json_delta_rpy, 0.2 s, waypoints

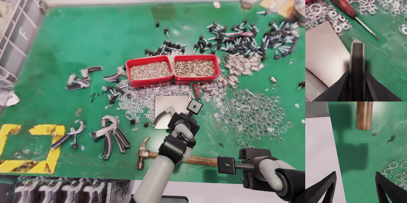R 389 -294 114, 0 0 -100, 100 -7 0, 55. L 574 -148 30, 56 -37 -74, -53 -85 2, 22. Camera 385 -27 654, 39 4 -92, 3 -100 -3

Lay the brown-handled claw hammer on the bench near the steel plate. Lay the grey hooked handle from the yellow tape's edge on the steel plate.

{"right": {"position": {"x": 0.0, "y": 0.2, "z": 0.1}, "grip": 0.63}, "left": {"position": {"x": 6.7, "y": -2.6, "z": -2.1}, "rotation": {"roll": 0.0, "pitch": -0.4, "yaw": 0.3}, "grip": 0.00}}
